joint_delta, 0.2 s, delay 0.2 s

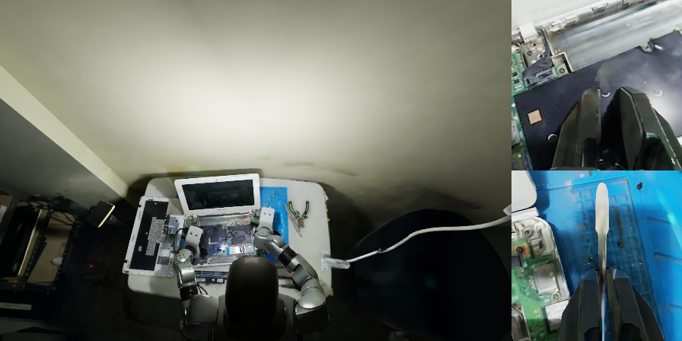R joints -50 -5 41 21 73 26 -64, 325 -24 11, 59 -10 -80, -17 -98 0, 4. L joints -3 16 21 -15 8 39 -43, 268 224 24, 74 -25 -63, -32 -95 -1, 12. Camera 13 -5 1187, 42 3 -91, 4 -100 -1

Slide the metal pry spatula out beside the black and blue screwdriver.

R495446473451544555486496 L496499494498504524502499
